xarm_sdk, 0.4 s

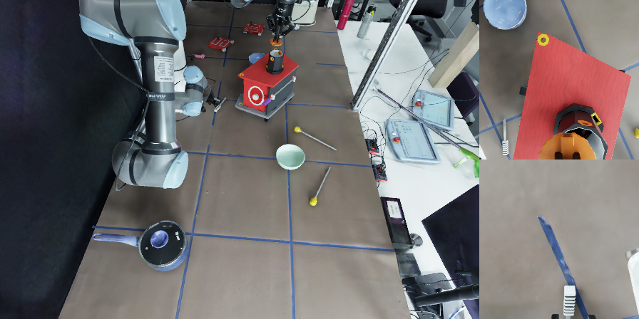R 200 -126 81, 15 42 -89, -93 36 1, 30. L 497 -17 390, -10 0 -99, 90 -42 -9, 12. Camera 404 -1125 1024, -3 57 -82, 100 7 1
right.set_servo_cartesian([200.0, -126.5, 81.5, 179.6, 26.6, -111.0])
right.set_gripper_position(293)
left.set_servo_cartesian([497.3, -16.8, 390.0, -174.8, 2.4, 65.3])
left.set_gripper_position(112)

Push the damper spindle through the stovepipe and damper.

right.set_servo_cartesian([200.1, -126.4, 81.5, 179.5, 26.6, -111.1])
right.set_gripper_position(289)
left.set_servo_cartesian([503.0, -31.4, 383.2, -177.9, 1.5, 57.2])
left.set_gripper_position(0)
